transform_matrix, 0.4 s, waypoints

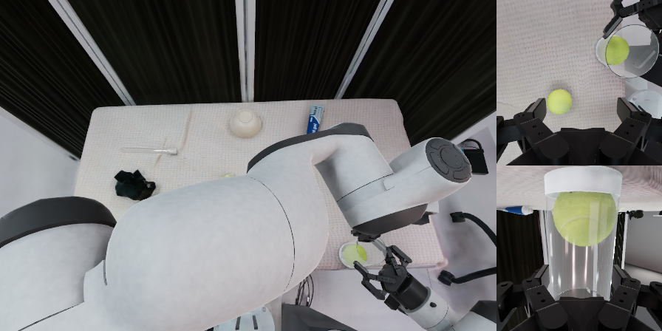R 271 -307 103, 64 77 1, -77 64 0, 71. L 351 -241 203, -1 2 -100, -100 -1 1, 85. Camera 181 11 858, 38 3 -92, 10 -100 1
right matrix: 0.007 -0.771 0.637 0.271 0.009 0.637 0.771 -0.307 -1.000 0.000 0.011 0.103; gripper: 0.071
left matrix: 0.007 -1.000 -0.010 0.351 -1.000 -0.007 0.017 -0.241 -0.017 0.010 -1.000 0.203; gripper: 0.085

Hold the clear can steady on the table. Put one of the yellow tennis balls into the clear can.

right matrix: 0.007 -0.772 0.636 0.271 0.008 0.636 0.772 -0.307 -1.000 0.000 0.011 0.103; gripper: 0.032
left matrix: 0.009 -1.000 -0.002 0.405 -1.000 -0.009 0.001 -0.174 -0.001 0.002 -1.000 0.095
